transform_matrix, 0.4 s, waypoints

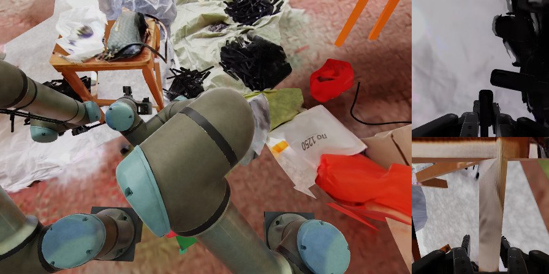R 486 302 178, 57 26 -78, -81 3 -58, 41. L 433 571 14, 0 0 -100, 93 36 0, 17. Camera 63 -33 968, 33 3 -94, 3 -100 -2
right matrix: 0.127 -0.811 0.571 0.486 -0.965 0.031 0.259 0.302 -0.228 -0.584 -0.779 0.178; gripper: 0.041
left matrix: -0.359 0.933 0.001 0.433 0.933 0.359 -0.001 0.571 -0.001 0.001 -1.000 0.014; gripper: 0.017

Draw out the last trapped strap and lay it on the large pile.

right matrix: 0.127 -0.806 0.578 0.490 -0.964 0.037 0.264 0.303 -0.235 -0.590 -0.772 0.185; gripper: 0.040
left matrix: -0.359 0.933 0.001 0.425 0.933 0.359 -0.001 0.571 -0.001 0.001 -1.000 0.017; gripper: 0.000
